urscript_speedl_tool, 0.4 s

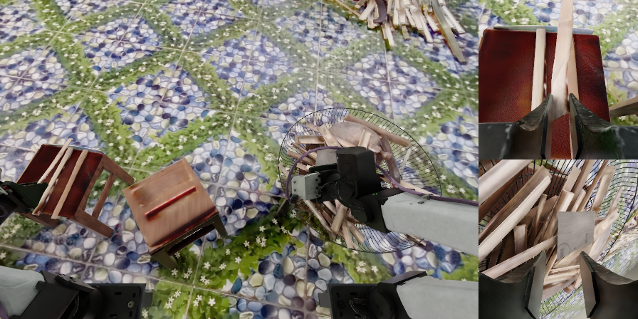R 261 616 287, -16 78 61, -11 -62 77, 39. L -562 662 270, 17 29 94, 98 -9 -15, 17. Camera 986, 1 88 47, 100 -2 0

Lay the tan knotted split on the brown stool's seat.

speedl(in_tool([-0.002, 0.001, 0.000, 0.01, 0.00, 0.01]), a=5) # right
rq_move(143) # right
speedl(in_tool([-0.073, -0.133, -0.021, 0.25, 0.01, 0.09]), a=5) # left
rq_move(255) # left
